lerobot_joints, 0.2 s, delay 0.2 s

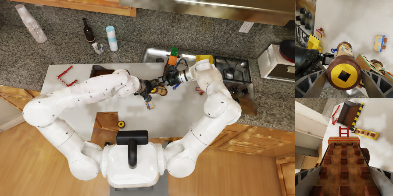R joints -126 56 94 -80 132 41 72, 447 -128 227, 5 86 -50, 38 -48 -79, 77. L joints -54 -59 18 -109 -33 3 -52, 385 -102 286, 39 -48 -79, -20 79 -58, 51. Camera -117 -39 1085, 48 -3 -88, -3 -100 2
{"right_j1.pos": -125.6, "right_j2.pos": 56.4, "right_j3.pos": 94.0, "right_j4.pos": -80.5, "right_j5.pos": 131.5, "right_j6.pos": 41.4, "right_j7.pos": 72.3, "right_grip.pos": 89, "left_j1.pos": -53.9, "left_j2.pos": -59.2, "left_j3.pos": 18.2, "left_j4.pos": -109.3, "left_j5.pos": -33.4, "left_j6.pos": 3.4, "left_j7.pos": -52.1, "left_grip.pos": 59}

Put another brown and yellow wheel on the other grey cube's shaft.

{"right_j1.pos": -125.6, "right_j2.pos": 56.4, "right_j3.pos": 94.0, "right_j4.pos": -80.5, "right_j5.pos": 131.5, "right_j6.pos": 41.4, "right_j7.pos": 72.3, "right_grip.pos": 42, "left_j1.pos": -53.8, "left_j2.pos": -59.6, "left_j3.pos": 18.0, "left_j4.pos": -110.0, "left_j5.pos": -33.6, "left_j6.pos": 4.0, "left_j7.pos": -51.6, "left_grip.pos": 12}
